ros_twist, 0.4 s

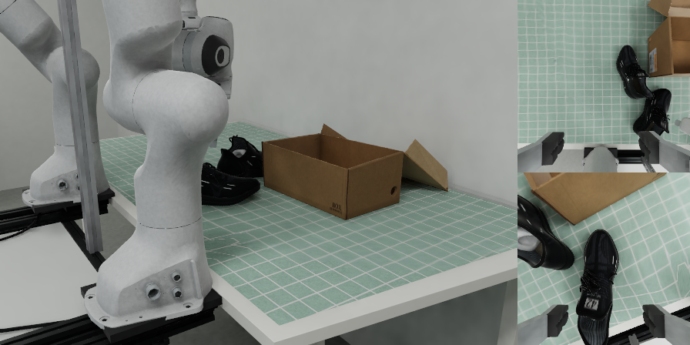R 257 24 172, -7 4 -100, -39 -92 -1, 78. L 325 306 318, -2 -1 -100, 3 -100 1, 78. Camera -307 -1040 454, 53 80 -30, 83 -55 0

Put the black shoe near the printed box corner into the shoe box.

right_twist: {linear: {x: -0.005, y: 0.024, z: -0.020}, angular: {x: 0.01, y: 0.01, z: -0.03}}
right_gripper: {position: 0.078}
left_twist: {linear: {x: 0.000, y: 0.000, z: 0.000}, angular: {x: 0.00, y: 0.00, z: 0.00}}
left_gripper: {position: 0.078}
